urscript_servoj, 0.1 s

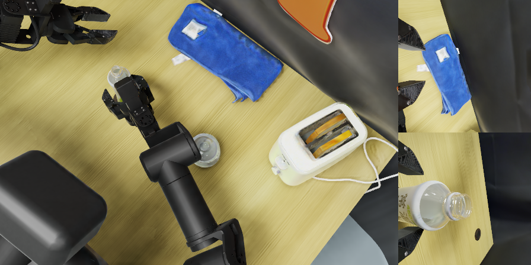R joints -36 -9 65 -97 -30 40 7, 390 271 126, 25 83 -49, 96 -29 0, 78. L joints -73 105 -79 -132 89 26 4, 446 329 293, 74 -33 -59, -42 -91 0, 48. Camera 161 -218 1197, 23 21 -95, 66 -75 0
servoj([-0.6362, -0.1636, 1.1299, -1.6867, -0.5222, 0.6981, 0.1181]) # right
rq_move(71) # right
servoj([-1.2816, 1.8271, -1.3870, -2.3101, 1.5472, 0.4524, 0.0616]) # left
rq_move(143) # left

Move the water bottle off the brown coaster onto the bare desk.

rq_move(103) # right
rq_move(142) # left
